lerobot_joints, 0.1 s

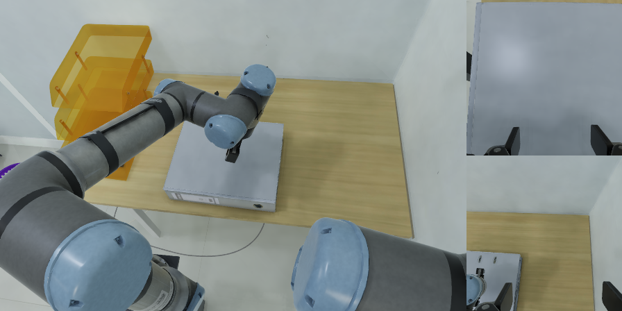R joints 77 -102 47 -61 -83 -13, 370 -224 708, 45 2 -89, 2 -100 -2, 88. L joints -113 -89 -115 -72 106 248, 366 88 163, 1 30 -96, 100 -4 0, 72. Camera -137 -51 979, 50 14 -85, 11 -99 -9
{"right_j1.pos": 76.6, "right_j2.pos": -102.0, "right_j3.pos": 47.0, "right_j4.pos": -60.8, "right_j5.pos": -82.9, "right_j6.pos": -12.5, "right_grip.pos": 100, "left_j1.pos": -113.0, "left_j2.pos": -88.8, "left_j3.pos": -115.0, "left_j4.pos": -72.2, "left_j5.pos": 106.0, "left_j6.pos": 248.3, "left_grip.pos": 82}

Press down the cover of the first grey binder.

{"right_j1.pos": 76.6, "right_j2.pos": -102.0, "right_j3.pos": 47.0, "right_j4.pos": -60.8, "right_j5.pos": -82.9, "right_j6.pos": -12.5, "right_grip.pos": 100, "left_j1.pos": -108.0, "left_j2.pos": -80.1, "left_j3.pos": -113.7, "left_j4.pos": -80.8, "left_j5.pos": 106.5, "left_j6.pos": 253.4, "left_grip.pos": 100}
